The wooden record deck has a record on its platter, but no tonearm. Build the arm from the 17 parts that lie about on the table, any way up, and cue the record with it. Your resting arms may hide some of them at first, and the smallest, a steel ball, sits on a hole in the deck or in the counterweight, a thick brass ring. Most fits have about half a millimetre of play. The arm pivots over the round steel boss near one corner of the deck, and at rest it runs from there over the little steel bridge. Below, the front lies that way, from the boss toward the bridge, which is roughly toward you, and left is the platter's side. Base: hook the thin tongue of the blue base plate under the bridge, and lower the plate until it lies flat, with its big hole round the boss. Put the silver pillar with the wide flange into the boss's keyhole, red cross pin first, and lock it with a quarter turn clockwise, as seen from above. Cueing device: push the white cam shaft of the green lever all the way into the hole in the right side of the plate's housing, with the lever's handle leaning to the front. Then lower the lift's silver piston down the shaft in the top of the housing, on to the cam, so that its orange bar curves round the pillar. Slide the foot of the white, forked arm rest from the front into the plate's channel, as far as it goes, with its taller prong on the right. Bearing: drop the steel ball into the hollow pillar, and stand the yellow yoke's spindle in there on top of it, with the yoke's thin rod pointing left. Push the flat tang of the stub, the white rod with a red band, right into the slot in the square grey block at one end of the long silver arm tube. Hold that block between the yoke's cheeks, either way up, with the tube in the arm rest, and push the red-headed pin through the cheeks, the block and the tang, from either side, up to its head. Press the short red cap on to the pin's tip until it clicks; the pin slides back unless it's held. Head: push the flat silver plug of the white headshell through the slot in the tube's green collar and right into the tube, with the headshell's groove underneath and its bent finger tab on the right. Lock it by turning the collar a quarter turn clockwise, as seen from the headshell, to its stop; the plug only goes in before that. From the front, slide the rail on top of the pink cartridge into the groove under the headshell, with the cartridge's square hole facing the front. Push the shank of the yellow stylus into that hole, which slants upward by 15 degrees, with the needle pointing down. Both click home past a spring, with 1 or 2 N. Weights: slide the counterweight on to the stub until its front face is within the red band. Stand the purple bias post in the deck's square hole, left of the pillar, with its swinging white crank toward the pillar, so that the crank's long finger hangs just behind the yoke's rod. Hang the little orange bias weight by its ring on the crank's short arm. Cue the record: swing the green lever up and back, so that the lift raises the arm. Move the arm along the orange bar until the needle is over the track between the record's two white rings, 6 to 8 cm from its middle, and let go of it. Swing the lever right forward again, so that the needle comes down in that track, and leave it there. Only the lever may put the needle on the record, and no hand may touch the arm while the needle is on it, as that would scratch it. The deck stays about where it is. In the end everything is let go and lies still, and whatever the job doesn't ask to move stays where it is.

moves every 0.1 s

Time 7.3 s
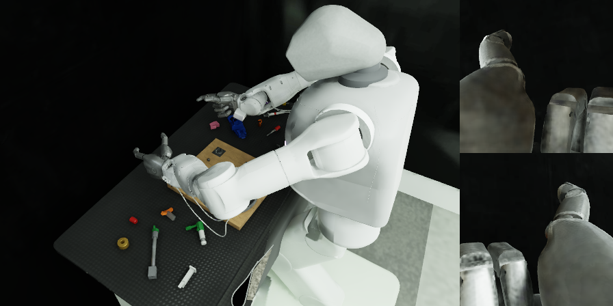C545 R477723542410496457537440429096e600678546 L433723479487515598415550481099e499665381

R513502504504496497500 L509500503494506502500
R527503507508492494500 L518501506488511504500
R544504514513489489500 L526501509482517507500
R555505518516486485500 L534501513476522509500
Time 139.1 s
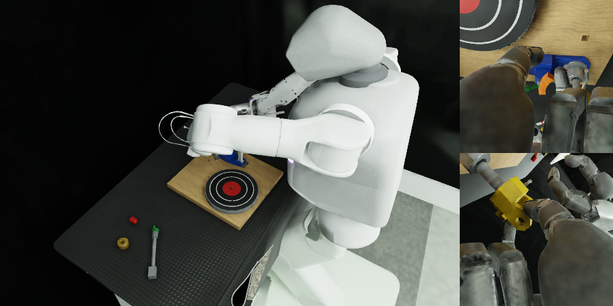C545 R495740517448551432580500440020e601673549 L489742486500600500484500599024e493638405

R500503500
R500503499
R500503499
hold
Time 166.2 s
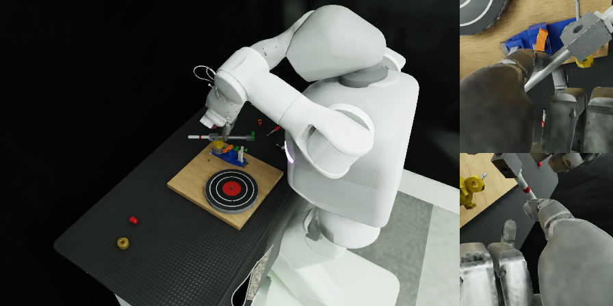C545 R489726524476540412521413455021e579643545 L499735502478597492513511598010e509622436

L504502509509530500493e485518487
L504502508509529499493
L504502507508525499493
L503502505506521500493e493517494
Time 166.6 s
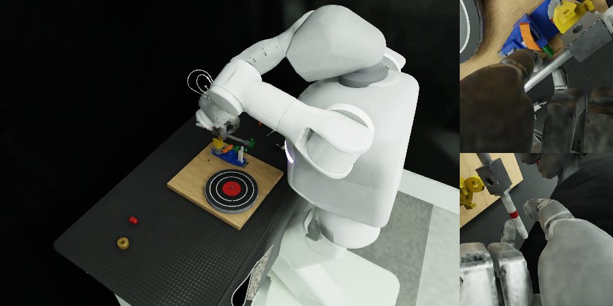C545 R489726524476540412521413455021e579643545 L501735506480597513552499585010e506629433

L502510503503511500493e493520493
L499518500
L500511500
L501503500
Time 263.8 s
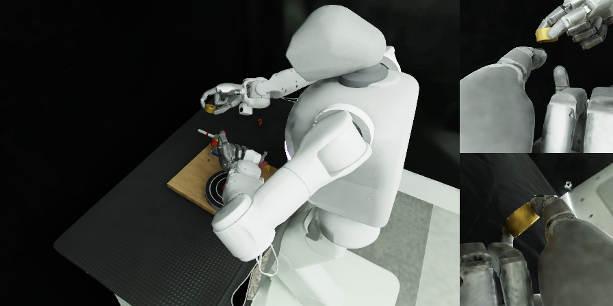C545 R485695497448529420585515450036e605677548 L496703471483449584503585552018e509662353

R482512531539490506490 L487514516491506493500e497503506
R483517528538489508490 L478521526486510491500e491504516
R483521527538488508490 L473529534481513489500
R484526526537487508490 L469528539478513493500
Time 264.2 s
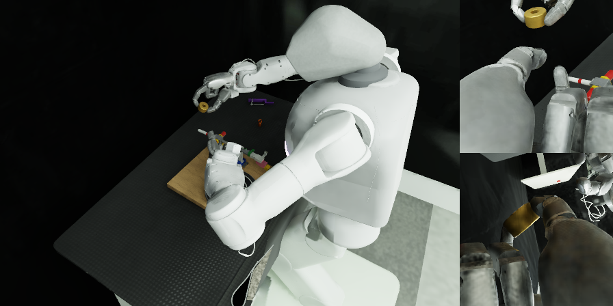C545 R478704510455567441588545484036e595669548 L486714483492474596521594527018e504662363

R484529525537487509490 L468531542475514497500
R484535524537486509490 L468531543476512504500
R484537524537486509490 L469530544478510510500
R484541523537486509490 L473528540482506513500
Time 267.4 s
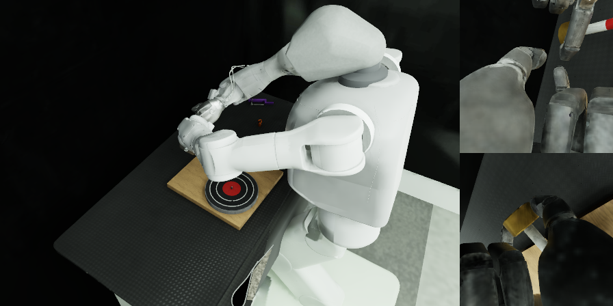C545 R469748530440578519558525577036e566662531 L464736510508524597497597476018e497661406

R503500499e495491498
R503500499e494490496
R500498498
hold
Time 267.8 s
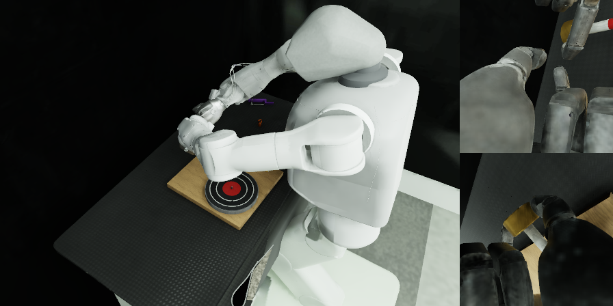C545 R470748530440578520559525577036e565660530 L464736510508524597497597476018e497661406

hold
hold
R502500499
R503500498
R503500499499499500490
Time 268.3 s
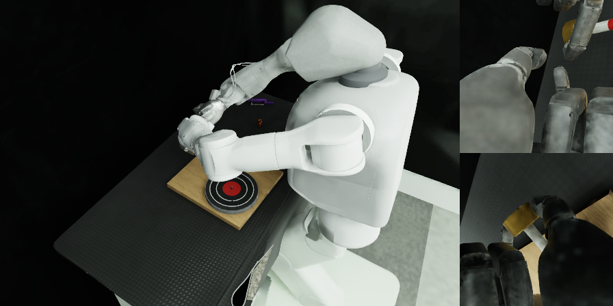C545 R470747529440578519558526577036e565659531 L464736510508524597497597476018e497661406

R503500498
R504500498e497494498
R503500499e496493497
R501499498
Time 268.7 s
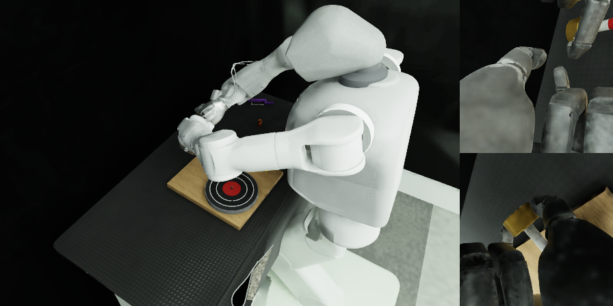C545 R472747528440578518558526577036e564657530 L464736510508524597497597476018e497661406

hold
hold
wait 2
R501500499499499500490
R502500498
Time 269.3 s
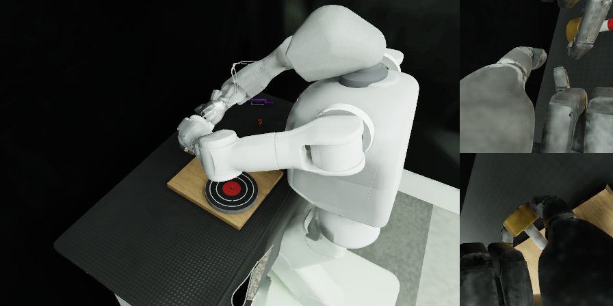C545 R472747528440578517557527578036e564656531 L464736510508524597497597476018e497661406

R506501496
R509500494
R510499494
R510499494
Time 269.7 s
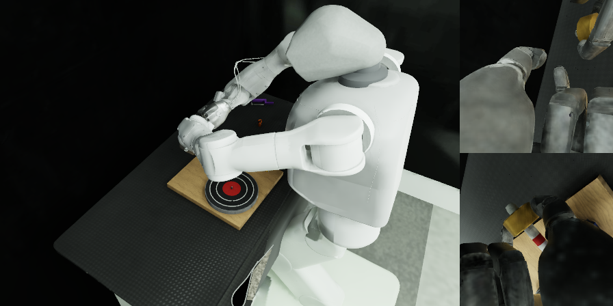C545 R476747525440578517557527578036e565653532 L464736510508524597497597476018e497661406

R510500494e497488498
R510500494e496488496
R505499495
hold
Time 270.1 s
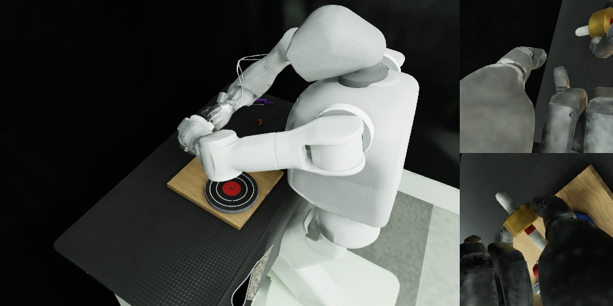C545 R479747523440578517557527578036e565650532 L464736510508524597497597476018e497661406

hold
hold
hold
R501501499
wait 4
R500500500500500500517
R500500500500500500517
R500500500500500500513
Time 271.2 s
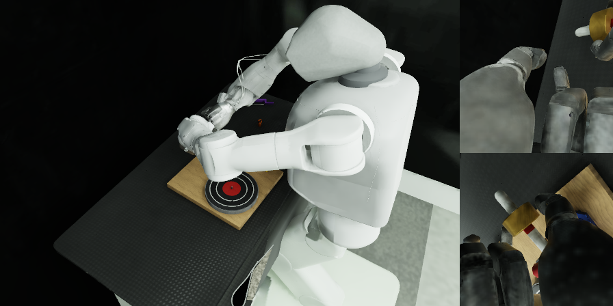C545 R479747523440578517557527578045e565649532 L464736510508524597497597476018e497661406

hold
hold
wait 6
R505494498
R510488497
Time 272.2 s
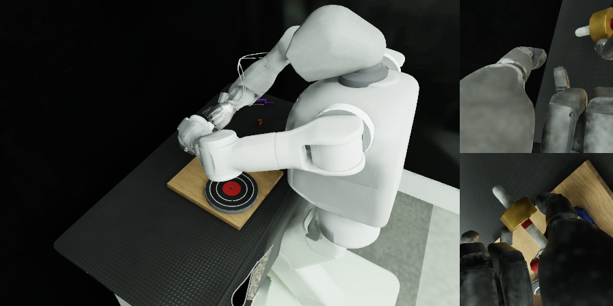C545 R481746522440578517557527578046e566647533 L464736510508524597497597476018e497661406

R516480506497506501500
R522476514494511501500
R532478531489522501500
R540482544484532501500
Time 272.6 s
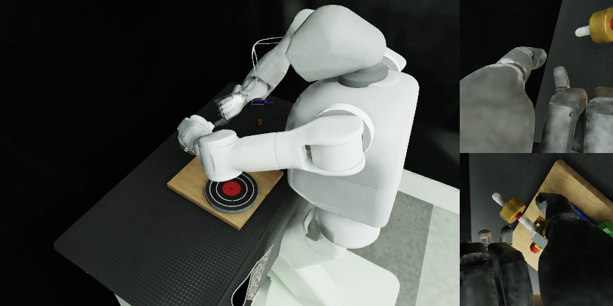C545 R493737531444580520574537557046e577638542 L464736510508524597497597476018e497661406

R543487551482535501500
R544490552481536502500
R545496552481537502500e563508526
R545499551482536501500e565514522
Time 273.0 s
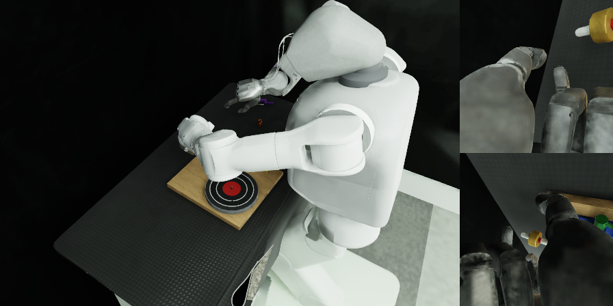C545 R509734550453585524588547506046e598637553 L464736510508524597497597476018e497661406

R547505551481536500500
R546507551481536501500
R545512549482536501500
R544515549482536501500e539517501
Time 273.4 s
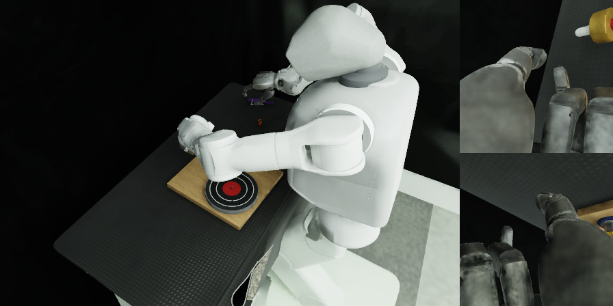C545 R532738574466592520571539441046e620642556 L464736510508524597497597476018e497661406

R544519548482535501500e532518499
R545524547482534501500
R543527546483533501500
R542529545484532501500
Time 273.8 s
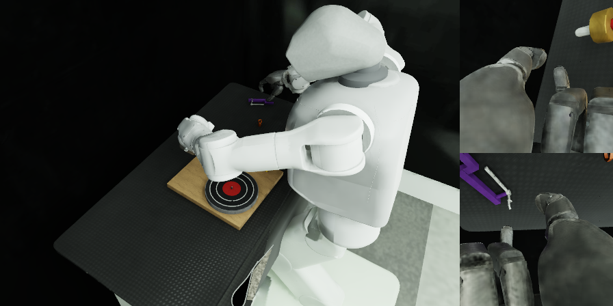C545 R551749594473596510528518406046e628649556 L464736510508524597497597476018e497661406

R537530539485528501500
R532530533487525500500
R516527518493514500500
R502524505497504500500
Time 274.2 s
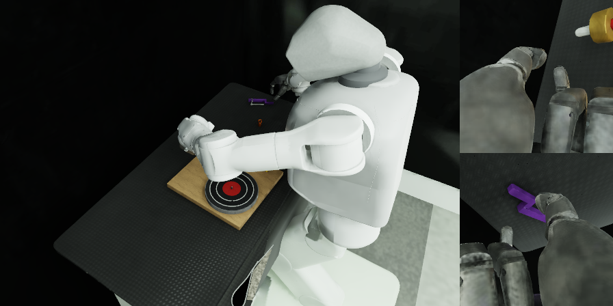C545 R561760606474596504499504400046e624654556 L464736510508524597497597476018e497661406

R498513501
R499504499
hold
hold
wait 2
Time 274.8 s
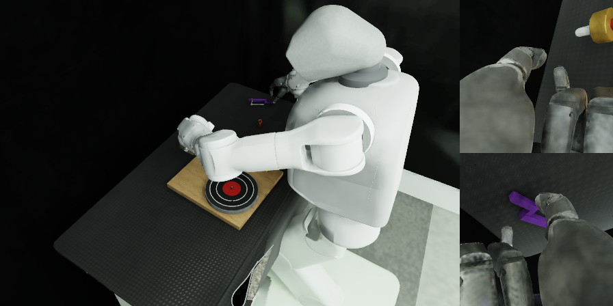C545 R561763606474597503499503400046e621656556 L464736510508524597497597476018e497661406

R498508501501500500475
R495516501501499500475
R495515499500499500493
R497511499
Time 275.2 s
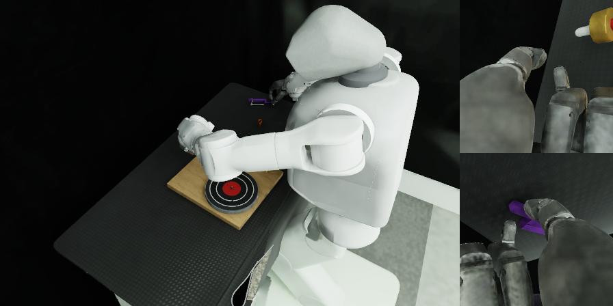C545 R559768606474596504500504400021e618660555 L464736510508524597497597476018e497661406

R498508499
R499505499
R500502500
hold
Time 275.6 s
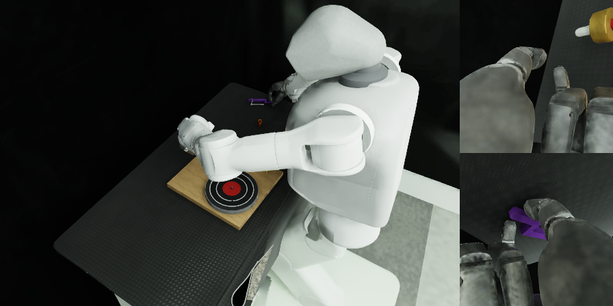C545 R559770606474596504500504400021e616661555 L464736510508524597497597476018e497661406

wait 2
R499502500500500500491
R499503500500500500491
hold
R500500500
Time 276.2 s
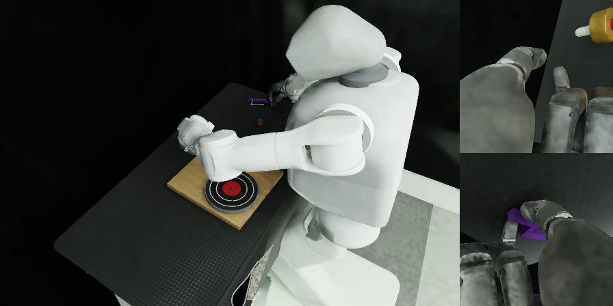C545 R559770606474596503500504400014e616662555 L464736510508524597497597476018e497661406

hold
hold
hold
hold
R501497500
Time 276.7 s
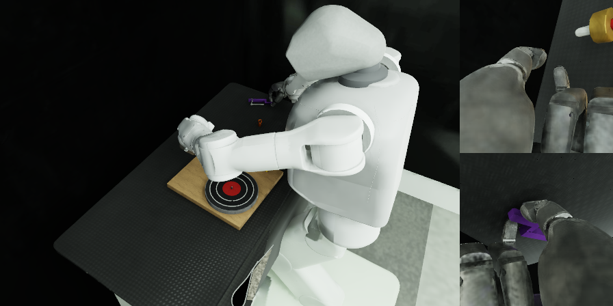C545 R558770606474596504500504400014e616661555 L464736510508524597497597476018e497661406

R503494500
R503496501
R501499501
hold
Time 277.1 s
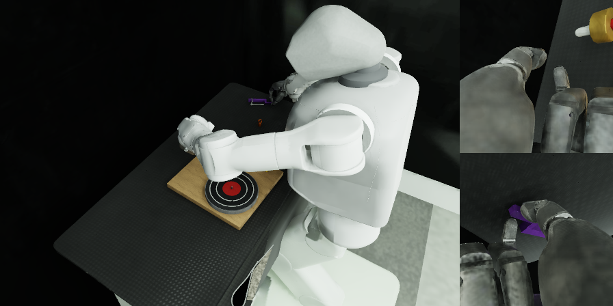C545 R559769606474596504500504400014e617661555 L464736510508524597497597476018e497661406

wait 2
R500501500
R499502500
R499503500
R499503500
R500503500
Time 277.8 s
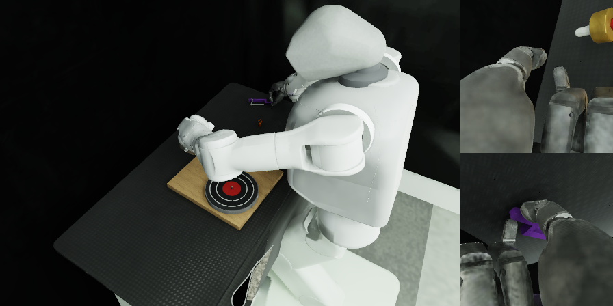C545 R559770606474596504500504400014e616661555 L464736510508524597497597476018e497661406

hold
hold
hold
hold
R499500500500500500487
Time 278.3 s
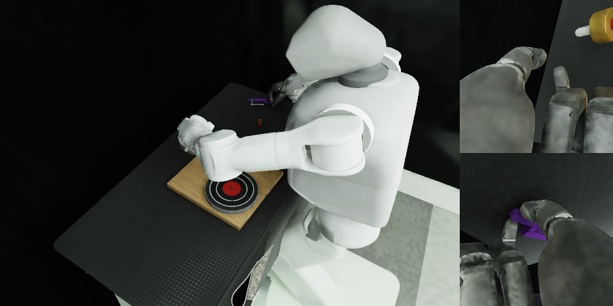C545 R559770606474596504500504400010e616662555 L464736510508524597497597476018e497661406

R500500500500500500487
hold
hold
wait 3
R499492500
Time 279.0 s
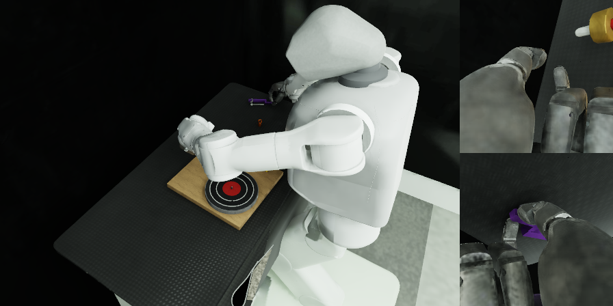C545 R559770606474596504500504400007e616662555 L464736510508524597497597476018e497661406

R499483500
R499478502
R500477502
R500486501
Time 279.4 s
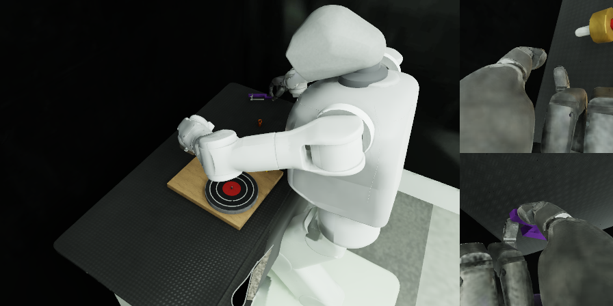C545 R558761606474596503500503400007e621656556 L464736510508524597497597476018e497661406

R501496501
hold
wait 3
R494493490498496502496 L504494496501503507505
R489486478496491503496 L507489492502506515505
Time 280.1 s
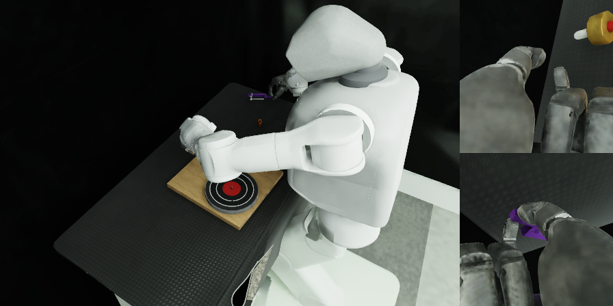C545 R557759603472596500504501400007e624654556 L465734510509524597488597478021e496660403

R483477466495486505496 L508483486503509524500
R478471456494483507496 L511478483503511531500
R475468452493481508496 L512475481504512535500
R474466449493479508496 L513473481504514536500
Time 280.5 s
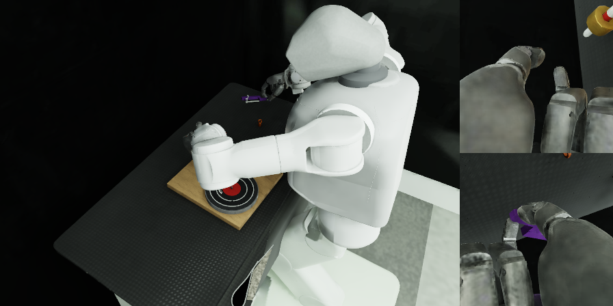C545 R547747583465592482532494406007e633649555 L471725503516524596441580489022e494654393

R474466448494479508496 L513473480504514536500
R474466449494479508496 L514473480505514537500
R474466448494479507496 L515474480505514537500
R474466447494478507496 L514474480504513536500
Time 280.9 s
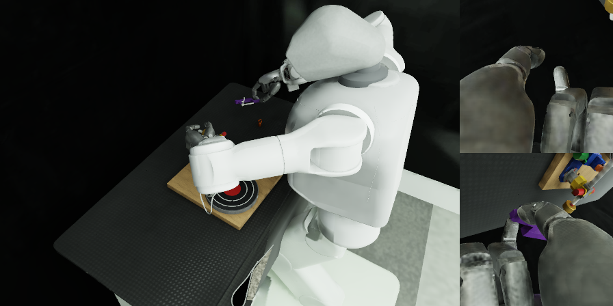C545 R535732559465585462562490422007e637647554 L477713494522528593407535511022e493648384

R473466447495478507496 L514474480504513536500
R473466447496478506496 L514474481504514537500
R474467447496477506496 L514474481504514537500e503492480
R474467447496477506496 L514474481505514536500e504493478
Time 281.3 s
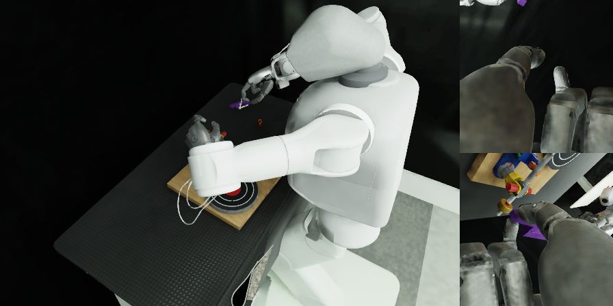C545 R525719539471580447583493444007e631644555 L484703487524534591406486531022e494643378

R473467446496478505496 L512476479504513536500
R473466445496478504496 L514474481504514537500
R473467445497477504496 L513473479505514538500
R473467446498477504496 L513474478505514538500e516504465
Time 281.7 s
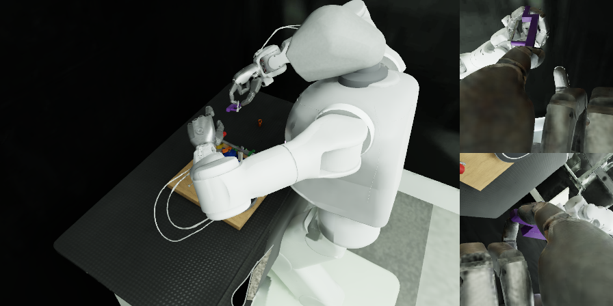C545 R512702513488574434598498480007e613638556 L491690478522542588443432547022e499644364

R476470449498479504496 L512475480504512536500
R478473453499480503496e460495491 L512476480504512535500
R484480465499485502496 L510478485504511529500
R489487476499490501496 L508484488503508523500
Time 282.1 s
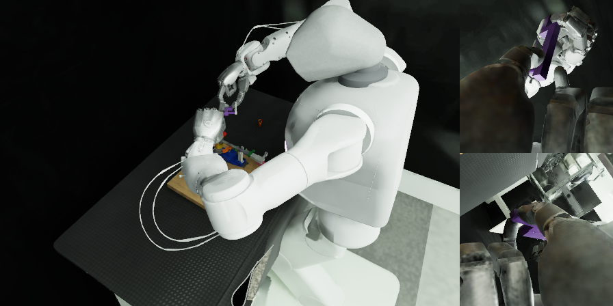C545 R503692496502573432600502505007e598636553 L496680471516546587490413548022e504643355

R495494488500495500496 L506497502501504512500
R499498496 L503508514
L502505511
L501501503e500506501
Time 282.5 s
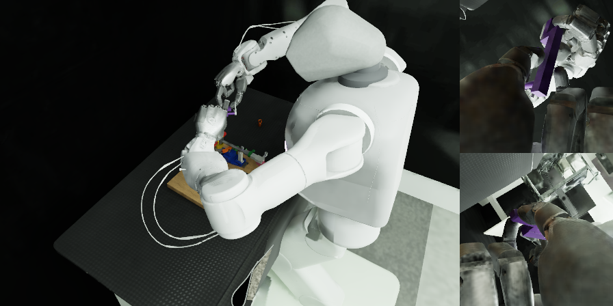C545 R503691494504573432600502508007e596635552 L497681474515546587497412547022e503645356

Le502505498
L500502499
hold
hold
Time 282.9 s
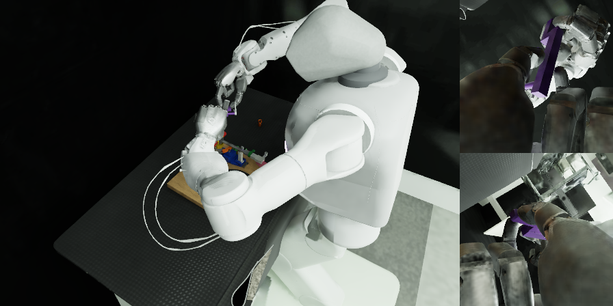C545 R503691494504573432600502508007e596635552 L498681474515547587497412548022e503646356

hold
L501503506
L502506513501500499500
L503505513
